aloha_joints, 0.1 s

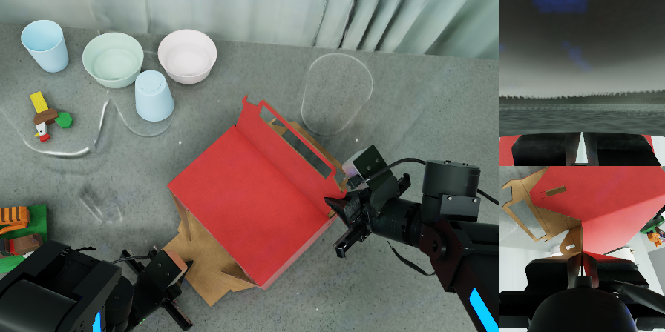R joints -5 95 60 -20 -39 -31, 400 -183 195, 47 58 -66, -66 73 18, 3. L joints -22 141 31 82 23 13, 340 42 12, 60 -66 -45, 74 67 0, 0. Camera 168 6 853, 40 -9 -91, -2 -100 8
[-0.387, 2.462, 0.545, 1.439, 0.396, 0.221, 0.00, -0.095, 1.664, 1.042, -0.353, -0.680, -0.544, 0.03]

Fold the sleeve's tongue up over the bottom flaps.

[-0.387, 2.462, 0.545, 1.440, 0.398, 0.221, 0.00, -0.085, 1.622, 1.016, -0.343, -0.680, -0.527, 0.00]
